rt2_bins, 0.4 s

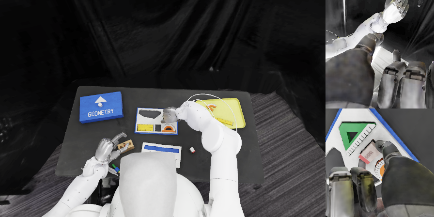R 540 -76 29, 37 0 -93, -6 -100 -3, 38, tips -47 -74 200, -46 -121 200, -22 -77 99, -3 -78 93, 16 -85 82. L 365 161 167, 51 -81 -28, 77 28 57, 34, tips -50 71 198, -50 113 197, -28 75 100, -8 77 94, 9 86 86. Camera 78 -28 1154, 43 -1 -90, -1 -100 0

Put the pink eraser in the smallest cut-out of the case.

0 128 128 128 128 128 128 139 127 130 129 127 126 128 128 128 128 128 128 128 128 128 128 128 128 128 128 128 128 159 128 128 128 128 128 128 128 128 128 128 128 128 128 128 128
